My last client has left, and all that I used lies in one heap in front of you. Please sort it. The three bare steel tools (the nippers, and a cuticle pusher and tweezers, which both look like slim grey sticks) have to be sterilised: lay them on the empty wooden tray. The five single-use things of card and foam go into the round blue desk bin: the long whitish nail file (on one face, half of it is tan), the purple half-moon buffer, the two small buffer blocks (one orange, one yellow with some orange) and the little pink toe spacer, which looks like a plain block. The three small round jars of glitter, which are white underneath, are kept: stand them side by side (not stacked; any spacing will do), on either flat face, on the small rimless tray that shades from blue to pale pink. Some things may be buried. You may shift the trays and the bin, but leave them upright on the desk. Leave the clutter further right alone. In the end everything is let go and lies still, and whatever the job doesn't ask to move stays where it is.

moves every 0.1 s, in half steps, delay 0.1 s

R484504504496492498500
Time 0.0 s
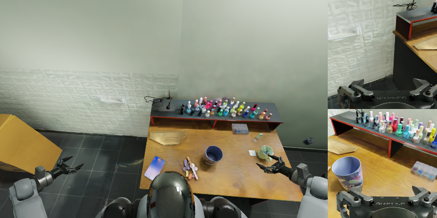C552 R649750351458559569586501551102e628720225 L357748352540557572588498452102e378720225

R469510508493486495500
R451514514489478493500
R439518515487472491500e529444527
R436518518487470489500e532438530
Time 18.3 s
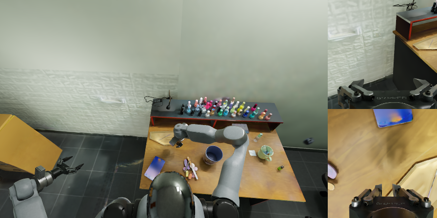C552 R516804394493599507428490569021e594685351 L357748352540557572588498452102e378720225

R545500438495484495500
R545500436495486495500
R543500435493486495500
R543500437495486495500
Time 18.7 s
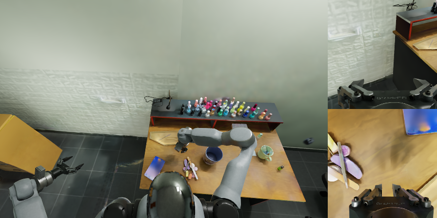C552 R525804380496600503420496560021e601682346 L357748352540557572588498452102e378720225

R543500439495486495500e535496476
R527500459496490496500e524502485
R520502465498492498500
R522502465498492496500
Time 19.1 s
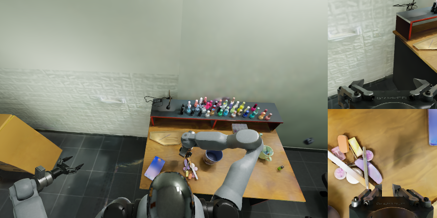C552 R531804372499600501415499553021e606680343 L357748352540557572588498452102e378720225

R526502461496492496500
R517500476498494498500
R516502480500496498500
R514502482500496498500
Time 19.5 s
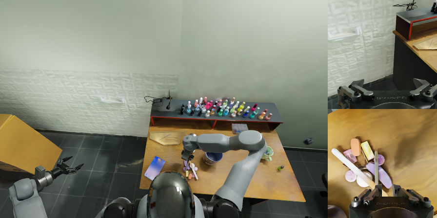C552 R535804366501600499413501549021e608679341 L357748352540557572588498452102e378720225

R514502482
R511502487498498498500
R509502487498496498500
R509502489
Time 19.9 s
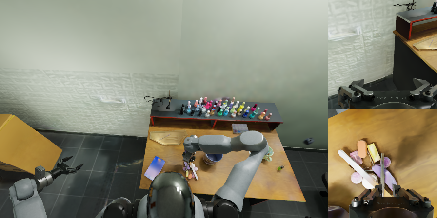C552 R537805363502600498412503548021e609679340 L357748352540557572588498452102e378720225

R509502489
R509502489500498498500
R505500491
R504500496
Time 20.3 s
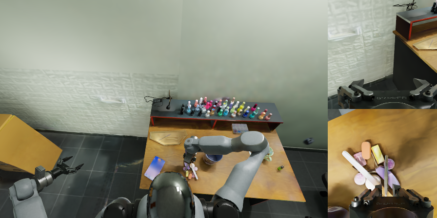C552 R538805361503600498411504546021e610679340 L357748352540557572588498452102e378720225

hold
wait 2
R500522496
R497544494
R497548490
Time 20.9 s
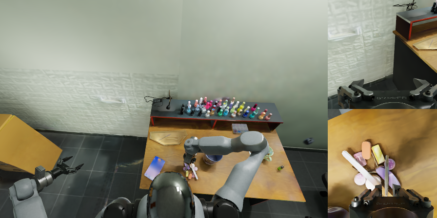C552 R538809361503600499411503546021e609680340 L357748352540557572588498452102e378720225

R497538494
R500520500500500500478
R500508500500500500478
R498502500500500500487
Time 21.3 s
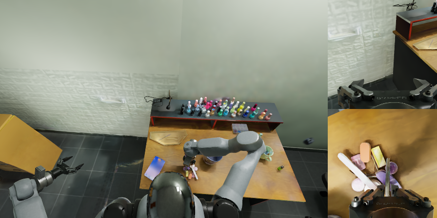C552 R538814360503600498411504546009e608683342 L357748352540557572588498452102e378720225

R498502500500500500492
R498502500500500500492
R500502500500500500492
R500480500
R500456500
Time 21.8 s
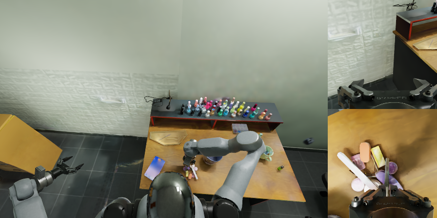C552 R538813360504600498411504546009e608683342 L357748352540557572588498452102e378720225

R498442502
R498442502
R498466500
R498486502
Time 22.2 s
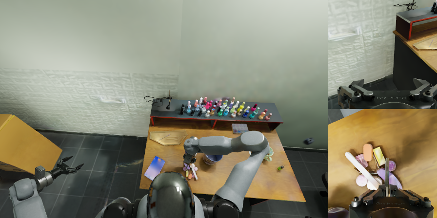C552 R538804360504600498411504546009e610678340 L357748352540557572588498452102e378720225

hold
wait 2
R486500518500506504492
R470500536503510506492
R460502553505512507492
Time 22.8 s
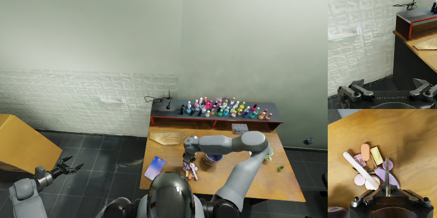C552 R535803363501600499413502549009e609678340 L357748352540557572588498452102e378720225

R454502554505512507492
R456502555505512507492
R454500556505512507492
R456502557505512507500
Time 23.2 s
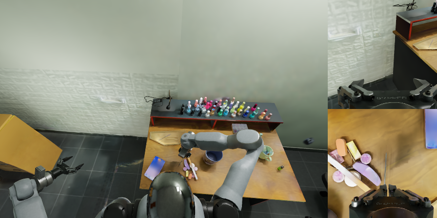C552 R527803374496600502418496557000e604681344 L357748352540557572588498452102e378720225

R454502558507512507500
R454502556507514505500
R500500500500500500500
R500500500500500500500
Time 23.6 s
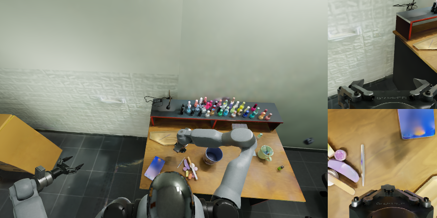C552 R520803382493600506421491561000e601683347 L357748352540557572588498452102e378720225

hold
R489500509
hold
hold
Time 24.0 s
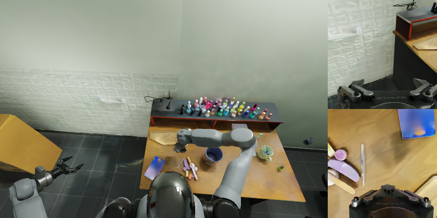C552 R520803383493600506422491562000e600683347 L357748352540557572588498452102e378720225

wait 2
R504508481498500496524
R510514463495498495524
R513522442491496491520
R517524438491498491506
R515528440491498491500
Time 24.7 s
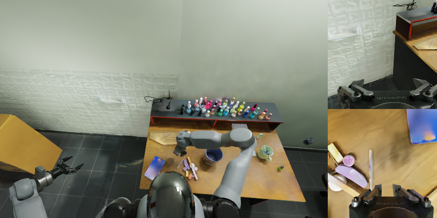C552 R522806376497600502422496562023e600684348 L357748352540557572588498452102e378720225

R515530440491498491500
R509542461495498493500
R506554479
R503548494
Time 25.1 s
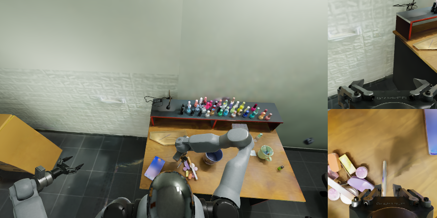C552 R524814366502600498421503561023e598687349 L357748352540557572588498452102e378720225

R504536498
R502518500500500500477
R504506500498500500477
R506504497498500498485
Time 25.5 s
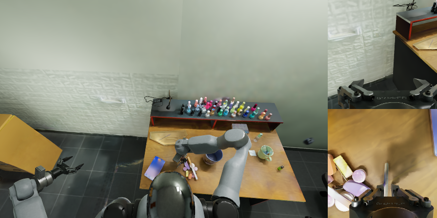C552 R524818366502600498421503561008e596690350 L357748352540557572588498452102e378720225

R506504497500500498492
R504504498500500500492
R504502498500500500492
R504486498
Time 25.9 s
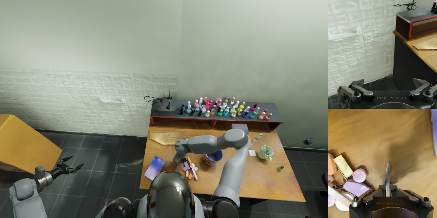C552 R524818367502600498421503561008e597689350 L357748352540557572588498452102e378720225

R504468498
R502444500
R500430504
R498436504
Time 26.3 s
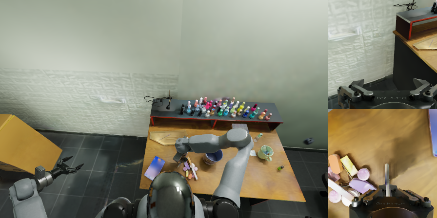C552 R525810366503600497421504561000e598685349 L357748352540557572588498452102e378720225

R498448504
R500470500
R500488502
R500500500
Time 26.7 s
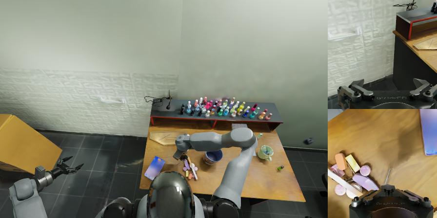C552 R524803366502600498421503561000e600681347 L357748352540557572588498452102e378720225

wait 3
R505504505500510500520
R511510509500520500520
R513516511500524500517
R511514511500522500505
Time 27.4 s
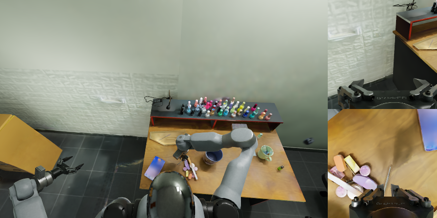C552 R526805367502600498428503569019e601683347 L357748352540557572588498452102e378720225

R509512509500518500500
R509508509500516500500
R507506505500510500500
R505504505500510500500
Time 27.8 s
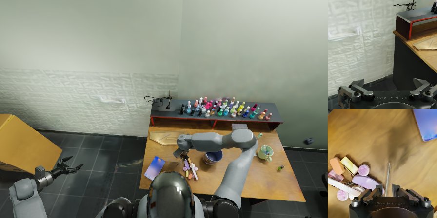C552 R528807369502600497436504576019e602685347 L357748352540557572588498452102e378720225

R505506505500512500500
R507508507500514502500e498494500
R507506507500512502500e498490500
R509502507
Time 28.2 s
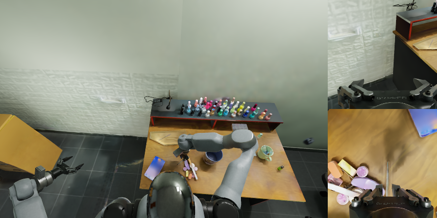C552 R528809369501600497442503581019e602685346 L357748352540557572588498452102e378720225

R500500504
hold
hold
R496512498
R489526495
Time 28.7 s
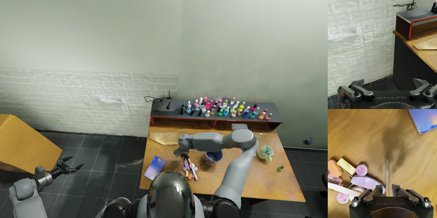C552 R528809371501600497443503582019e602686347 L357748352540557572588498452102e378720225

R493538493
R498542498
R502534500e481506512
R500526498e479498511
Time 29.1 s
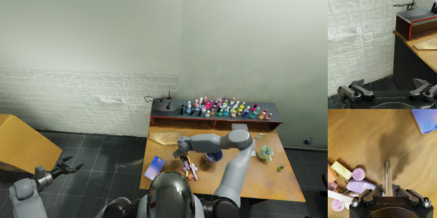C552 R527817369501600497443503582019e600689348 L357748352540557572588498452102e378720225

R502512502500500498481
R500502502500500498481
R502500500500500500489
R500500500500500500492
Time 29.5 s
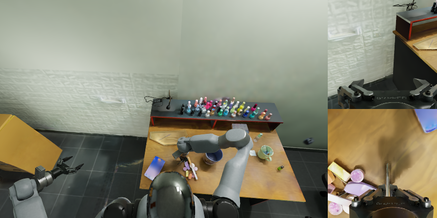C552 R527818370502600497443503582009e597688350 L357748352540557572588498452102e378720225

R500500500500500500492
R500500500500500500492
R487492491
R472484481
R470458481
R477436489
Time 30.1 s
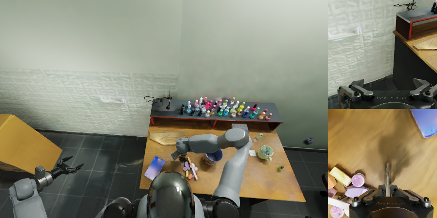C552 R525816367502600497444504583009e596687350 L357748352540557572588498452102e378720225

R486428498e493438491
R492430499e493434489
R498460502
R498486500
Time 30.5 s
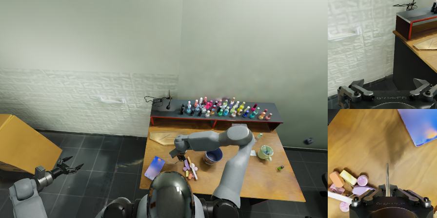C552 R522803367502600497444503583009e596678348 L357748352540557572588498452102e378720225

hold
hold
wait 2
R486500520502500502492
R472500539506502503492
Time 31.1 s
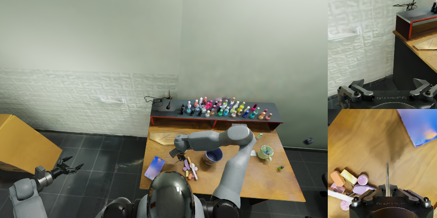C552 R521803367502600497443503582009e594677349 L357748352540557572588498452102e378720225

R462500557509502505492
R461502559509502507492e465496514
R461502561509504507492e463494514
R465500563509502505492
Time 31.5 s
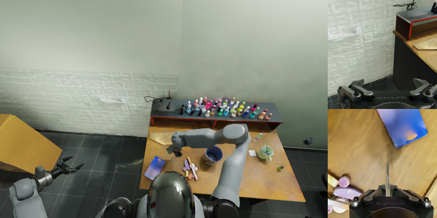C552 R513803378497600503445496583009e589677351 L357748352540557572588498452102e378720225

R463500563509502505492
R461502563509504505492
R459502561511502505492
R459502561511502507492
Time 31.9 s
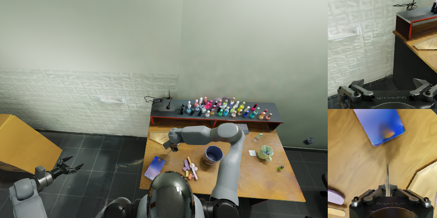C552 R506803390494599510446489584009e583679354 L357748352540557572588498452102e378720225

R461502561509502507492
R463502563509504505492
R461500563509504505492
R459500561509502507492
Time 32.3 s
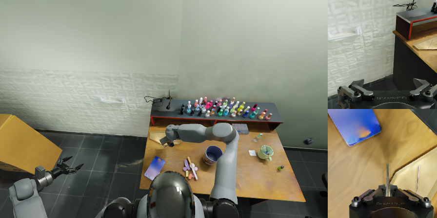C552 R498803402490598516448482584009e578682356 L357748352540557572588498452102e378720225

R461500561511502507492
R461502561511502505492
R461502559509502505492
R461502563509502505492
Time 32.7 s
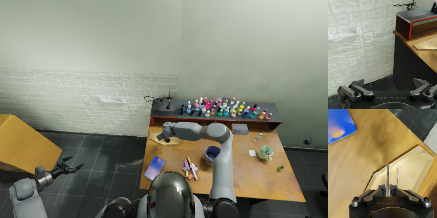C552 R490803413486597522450474583009e572686358 L357748352540557572588498452102e378720225

R463504563509504505492
R463506559509504505492e473542507
R476506537506502503492e489534505
R484520522
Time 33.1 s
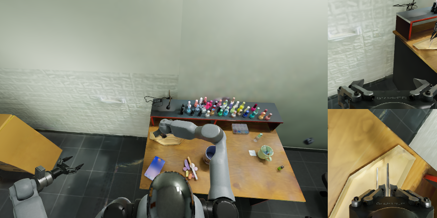C552 R483804424484595528452468582009e566692359 L357748352540557572588498452102e378720225

R486530522502502504492
R486532522
R495524513
R497520508
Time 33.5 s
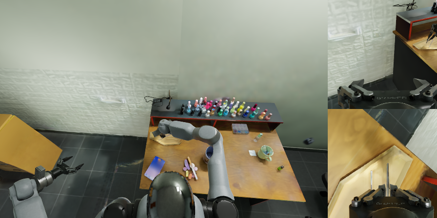C552 R481809427483594529453467582009e564697360 L357748352540557572588498452102e378720225

R500520504
R500520502
R500516502
R500514502
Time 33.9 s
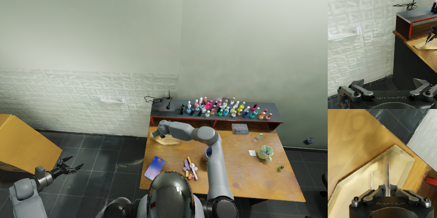C552 R481812428483594529453467582009e562699360 L357748352540557572588498452102e378720225

R502514502
R500514502
R500514502
R500510500
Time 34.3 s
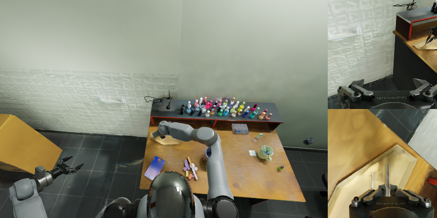C552 R481814428483594529453467582009e562700360 L357748352540557572588498452102e378720225

R502506500502500500515
R502502502502500500515
R502504500500500500513
R504502502
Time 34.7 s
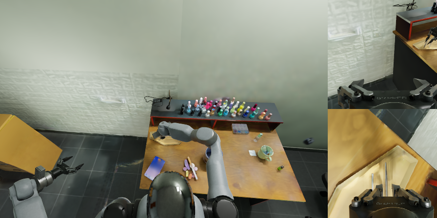C552 R480815428483594529453466582022e562701360 L357748352540557572588498452102e378720225

R504502502
hold
hold
hold
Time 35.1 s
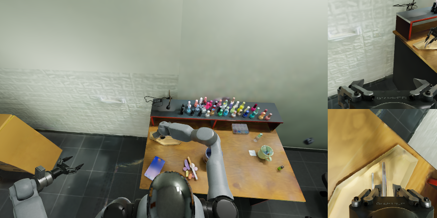C552 R481815428483594529453466582023e562700360 L357748352540557572588498452102e378720225

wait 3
R500472500
R500444500
R512432484500488498500
R526442465496478498500
R543470451493472495514
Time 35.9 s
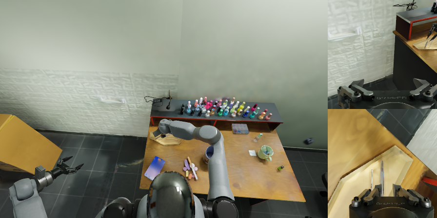C552 R484805424481595526447468578023e567694359 L357748352540557572588498452102e378720225

R546488448493470495514
R546498442493468493511e555490489
R548498444493470493500e555494488
R540498443493470495500
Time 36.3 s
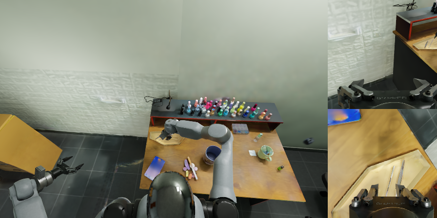C552 R494804413481597517429475566036e577688357 L357748352540557572588498452102e378720225

R542498443493468495500
R544496445495468493500
R548498446495470493500
R544498445495470493500e539488485
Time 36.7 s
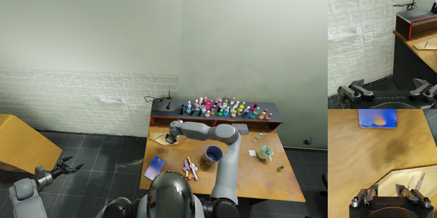C552 R501804403483598510416480551037e584685355 L357748352540557572588498452102e378720225

R548498446497470490500e538490483
R542496443497470492500
R542496443497468492500
R546498444497468490500
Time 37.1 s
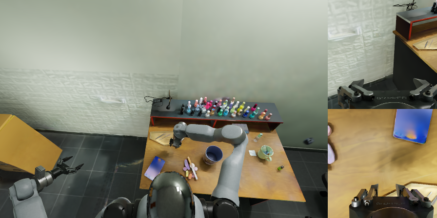C552 R512804390488599504405487528037e592682351 L357748352540557572588498452102e378720225

R546498444497470490500
R544496445497470492500
R546496444499468492500
R544498445499468492500
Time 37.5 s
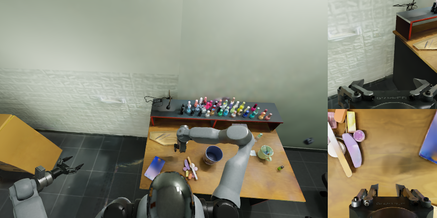C552 R521804381493600501401493509037e596678348 L357748352540557572588498452102e378720225

R542498445499470492500
R526498465499482494500
R521500469500486496500
R523504471502484496500
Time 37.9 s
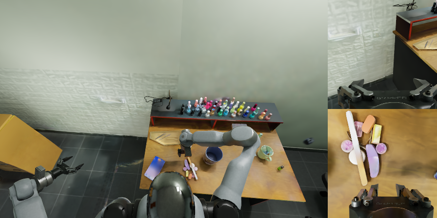C552 R529804371499600500400499490037e600675345 L357748352540557572588498452102e378720225

R522504467500484496500
R515502474500486496500
R512502482500490498500
R510504485500492498500e511506495
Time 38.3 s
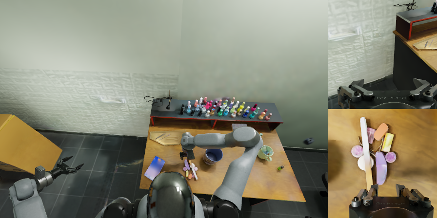C552 R533805366502600500402501481037e602675344 L357748352540557572588498452102e378720225

R509504487502494498500
R505504487500494500500
R505504487500494500500
R507504489
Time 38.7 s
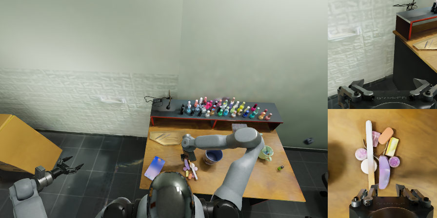C552 R536806365503600501403503477037e603675343 L357748352540557572588498452102e378720225

R505504487500496498500
R505504491
R501502494
hold
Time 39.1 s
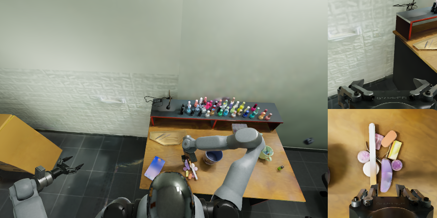C552 R537807363504600501403504475037e604675343 L357748352540557572588498452102e378720225

hold
hold
R501514494
R505530489
R503540488
